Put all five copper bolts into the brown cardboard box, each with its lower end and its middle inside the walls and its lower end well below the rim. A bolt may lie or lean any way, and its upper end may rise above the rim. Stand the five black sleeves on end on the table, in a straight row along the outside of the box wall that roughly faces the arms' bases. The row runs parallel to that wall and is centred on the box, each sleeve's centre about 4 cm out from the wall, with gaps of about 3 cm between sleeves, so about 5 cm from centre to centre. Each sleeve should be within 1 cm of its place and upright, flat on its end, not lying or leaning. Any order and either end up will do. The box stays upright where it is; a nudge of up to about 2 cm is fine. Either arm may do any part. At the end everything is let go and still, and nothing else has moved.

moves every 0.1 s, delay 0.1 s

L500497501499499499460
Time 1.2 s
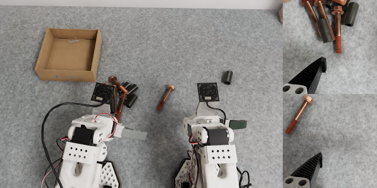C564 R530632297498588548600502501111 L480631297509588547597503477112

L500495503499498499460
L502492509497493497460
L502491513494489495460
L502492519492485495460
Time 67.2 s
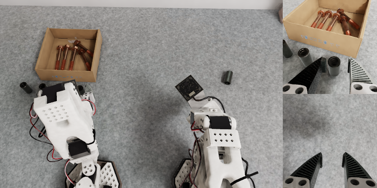C564 R534629305503587550569462562029 L457628318472546584595500531030

R514497521498460472500 L493488490497494499500
R515498522497460472500 L491489491496493499500
R517499522496460471500 L489489491496492499500
R519499521495459471500 L483487487496488498500
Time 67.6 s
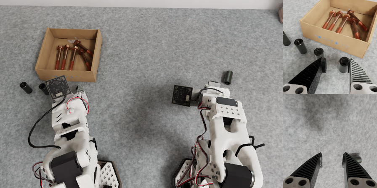C564 R540628314510586550498450587029 L453623315465552578592500540030

R520499521494460471500 L478487483494484497500
R522501521493460472500 L469485475492477495500
R522502520492459472500 L462484468491471493500
R522503518492461473500 L467494465493471493500
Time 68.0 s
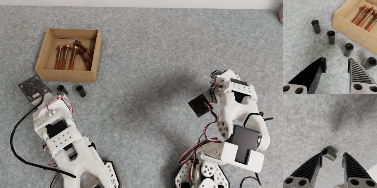C564 R549629322517586549429476567029 L440618304447564556573501568030

R522504517492462474500 L474506464493474492500
R517505513494475483500 L486513476495484494500
R513506509497488491500 L495515488498492498500
R506504504499495496500 L499510494499497499500
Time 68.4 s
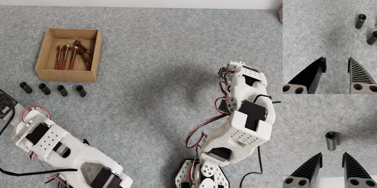C564 R556631328521585548406503535029 L433621294439570538553501585030

R502501501 L501505497
L501502499
L501502499
L501502499
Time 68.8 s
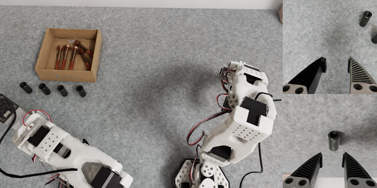C564 R557631328521585549406504534029 L433622293439571537553501585030

hold
R501504501499499499500
R500508501
R501514503499498499500
R502520504
R502516504
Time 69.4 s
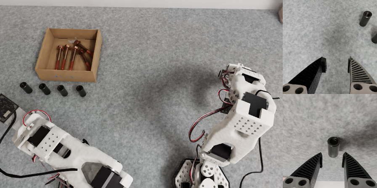C564 R557637329521585548406505533029 L433622293439571537553501585030

R502511503
R499505503500499499495
R496501503500498500495
R497500502500498499482
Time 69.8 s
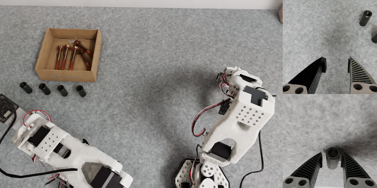C564 R557640330521585548406505533026 L433622293440571537553501585030

R498500501500498499484
R498500501500499500490
R498500501500499500493
R499501501500499500493
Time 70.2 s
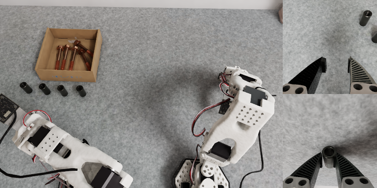C564 R557640330521585548405505532017 L433622293440571537553501585030

R499500501500499500493
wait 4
R496494500502503502490
R494488499503506504490
R480487505510518514490
